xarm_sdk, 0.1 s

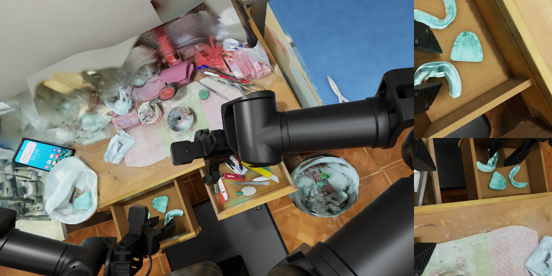R 274 -127 54, -1 46 -89, 99 -12 -8, 102. L 140 88 -51, 15 -8 -99, -48 -87 0, 46. Camera 178 -237 769, 22 9 -97, -36 -92 -16
right.set_servo_cartesian([273.8, -126.5, 54.0, -175.0, -27.0, 80.7])
right.set_gripper_position(805)
left.set_servo_cartesian([139.7, 87.7, -50.6, -179.9, -9.8, -29.0])
left.set_gripper_position(364)

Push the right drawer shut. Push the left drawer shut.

right.set_servo_cartesian([261.6, -135.1, 52.2, -172.8, -27.1, 76.7])
right.set_gripper_position(768)
left.set_servo_cartesian([139.2, 86.9, -38.7, -180.4, -10.0, -28.4])
left.set_gripper_position(368)
